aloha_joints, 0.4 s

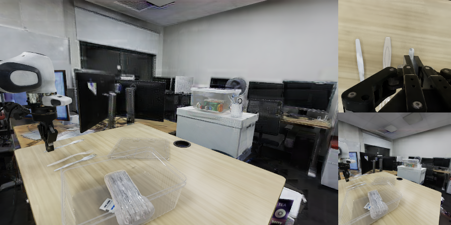R joints 12 -11 8 -163 3 153 18, 347 119 57, 1 0 -100, 0 100 0, 9. Camera 141 -597 353, 79 57 -22, 59 -80 5
[0.210, -0.201, 0.137, -2.839, 0.058, 2.671, 0.314, 0.10]

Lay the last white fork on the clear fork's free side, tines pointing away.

[0.209, -0.078, 0.161, -2.805, 0.047, 2.749, 0.385, 0.00]
